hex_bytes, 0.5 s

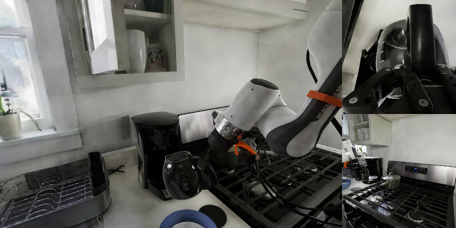R 88 321 534, -45 84 30, -54 1 -84, 29. Camera 494, -1 22 97, 100 5 0

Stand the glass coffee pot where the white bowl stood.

6CF90176A7627F1731FE5
